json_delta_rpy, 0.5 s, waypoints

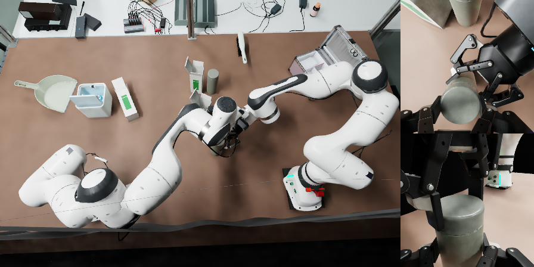R 175 -102 103, -59 75 -30, 79 62 0, 62. L 178 -106 162, 1 0 -100, -8 -100 0, 61. Camera -217 7 1226, 38 -2 -93, -5 -100 1

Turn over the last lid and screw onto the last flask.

{"right": {"position": {"x": 0.9, "y": 0.2, "z": 0.0}, "rotation": {"roll": 0.0, "pitch": -0.1, "yaw": -0.1}, "grip": 0.24}, "left": {"position": {"x": 0.6, "y": 2.2, "z": -0.3}, "rotation": {"roll": 0.4, "pitch": 0.3, "yaw": -59.7}, "grip": 0.23}}
